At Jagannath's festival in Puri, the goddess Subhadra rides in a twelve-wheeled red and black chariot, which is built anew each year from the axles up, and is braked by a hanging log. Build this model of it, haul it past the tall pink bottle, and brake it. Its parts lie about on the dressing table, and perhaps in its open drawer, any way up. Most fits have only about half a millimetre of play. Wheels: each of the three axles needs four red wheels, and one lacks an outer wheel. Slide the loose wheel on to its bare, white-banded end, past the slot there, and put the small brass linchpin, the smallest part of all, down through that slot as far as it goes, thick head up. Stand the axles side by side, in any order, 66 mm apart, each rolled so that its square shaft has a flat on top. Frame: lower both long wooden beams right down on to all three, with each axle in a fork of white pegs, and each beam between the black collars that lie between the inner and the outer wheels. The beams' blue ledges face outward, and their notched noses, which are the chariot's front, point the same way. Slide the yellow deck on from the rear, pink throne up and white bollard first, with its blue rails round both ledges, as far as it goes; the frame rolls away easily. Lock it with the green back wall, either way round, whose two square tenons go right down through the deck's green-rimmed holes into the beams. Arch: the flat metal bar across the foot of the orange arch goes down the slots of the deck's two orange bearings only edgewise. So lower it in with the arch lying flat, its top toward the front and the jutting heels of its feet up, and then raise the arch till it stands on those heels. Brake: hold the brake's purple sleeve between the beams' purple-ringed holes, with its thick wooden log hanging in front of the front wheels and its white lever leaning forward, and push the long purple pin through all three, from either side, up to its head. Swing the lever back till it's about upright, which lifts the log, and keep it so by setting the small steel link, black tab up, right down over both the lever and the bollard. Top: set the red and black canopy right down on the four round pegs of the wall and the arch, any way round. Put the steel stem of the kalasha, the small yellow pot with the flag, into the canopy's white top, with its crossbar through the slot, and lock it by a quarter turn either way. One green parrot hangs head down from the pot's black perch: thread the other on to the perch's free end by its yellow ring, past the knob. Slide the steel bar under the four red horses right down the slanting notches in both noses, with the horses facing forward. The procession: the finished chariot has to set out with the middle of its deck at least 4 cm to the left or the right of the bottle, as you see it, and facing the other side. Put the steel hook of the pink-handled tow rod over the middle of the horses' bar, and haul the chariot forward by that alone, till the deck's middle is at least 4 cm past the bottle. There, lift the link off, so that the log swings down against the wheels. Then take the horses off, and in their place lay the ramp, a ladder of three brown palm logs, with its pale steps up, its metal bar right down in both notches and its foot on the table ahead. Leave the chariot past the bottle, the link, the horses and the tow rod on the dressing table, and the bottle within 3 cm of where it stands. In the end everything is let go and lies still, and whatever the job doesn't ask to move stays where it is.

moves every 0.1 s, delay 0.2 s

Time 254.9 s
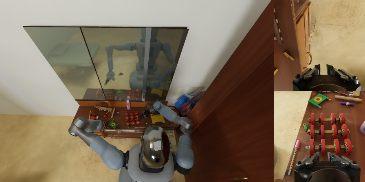C549 R507815413439579492487500599023e606735349 L352831367446584499503500400017e390687328

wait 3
L482500508500497500500
L463500516500495500500
L457498519500495502500
L464498514500495502500
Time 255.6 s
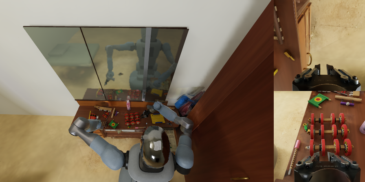C549 R507815413439579492487500599023e606735349 L349832369447585497505500400017e391688329

L475499510500496501500
L478499508501497501500
L486499506
L490499503
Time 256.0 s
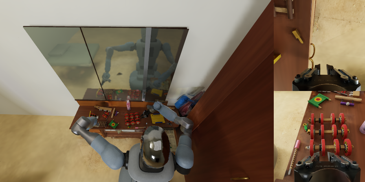C549 R507815413439579492487500599023e606735349 L337831374447584494511500401017e392692331

L496500502
L498500501
hold
hold
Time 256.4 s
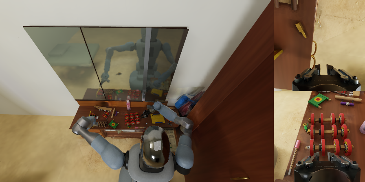C549 R507815413439579492487500599023e606735349 L334831375446584494511501401017e393693332

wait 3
L519491511499493500500
L537483522499486500500
L549485537502484500500
L548492535502483500500
L538502525500487500500
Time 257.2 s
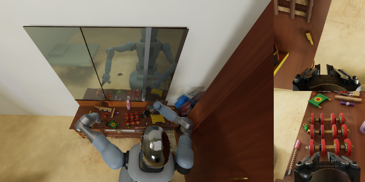C549 R507815413439579492487500599023e606735349 L344828380448584486525499403017e397693338

L528507521500490501500
L517508513500492501500
L515507512500494501500
L508503507500496501500
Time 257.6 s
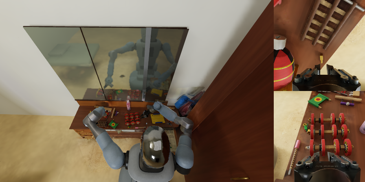C549 R507815413439579492487500599023e606735349 L359828390452584477543500409017e406698347

L506502505501498500500
hold
Le505499504
L498500499e505499504
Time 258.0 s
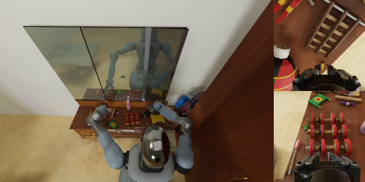C549 R507815413439579492487500599023e606735349 L363830393453585475547500412017e410701351

L496498500
L498498501
hold
hold
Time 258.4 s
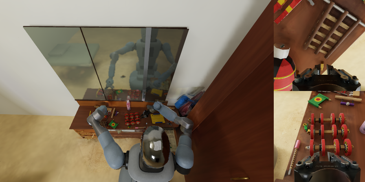C549 R507815413439579492487500599023e606735349 L363830392453585475547500412017e411700351

hold
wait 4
R495506500500499501500 L497507499
R490512500 L493513498499499501500
R488516500 L493512496
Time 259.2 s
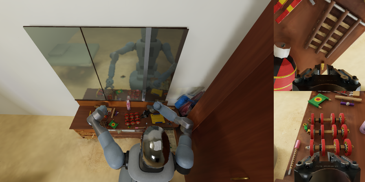C549 R507815413439579492487500599023e605735350 L363830393453585475547500412017e411701351

R489516500 L497507498
R491514500 L499502499500500500483
R491514499 L500501499500500499483
R494510500 L501501499500500499490e506496505
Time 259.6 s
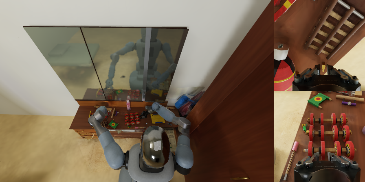C549 R502820413439578491486500599023e601737350 L361833392452584474548500412014e412704352

R497506500 L501501499500500500494e508496506
R500503501500499500477 L500501499500501501494
R500502500500499500477 L500501499500500500494
R500501500500500500487
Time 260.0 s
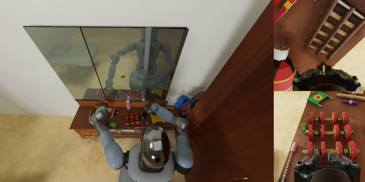C549 R500823413439578491486500599018e599739351 L361833392452584474547500412007e413703353

R500501500500500500491
R500500500500500500491
R500501500500500500491
hold
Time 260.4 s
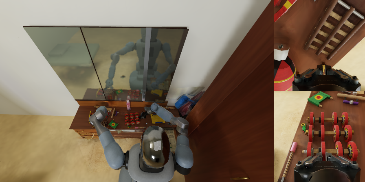C549 R500824413439578491485500599010e598739351 L361833392452584474547500412007e413703353

hold
L502495498
L503490497
L502487498
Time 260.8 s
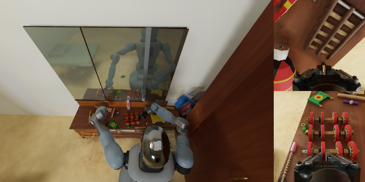C549 R500824413438578491485500599010e598739351 L361833392452584474547500412007e413703353

L499491500
L499493500
L499493499e508489505
L499491500e509488506
